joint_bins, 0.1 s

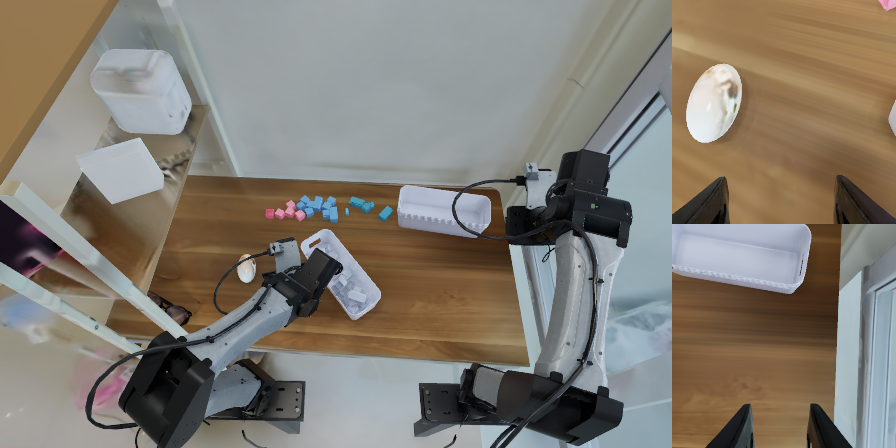R joints -17 74 89 -78 -8 -16, 273 -291 275, 47 1 -88, 1 -100 0, 28. L joints -36 69 35 -36 -42 -45, 254 187 89, 60 39 -70, 37 -91 -19, 53. Camera -119 31 926, 52 3 -85, 2 -100 -3

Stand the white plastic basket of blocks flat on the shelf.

128 128 128 128 128 128 73 123 130 132 126 130 123 83
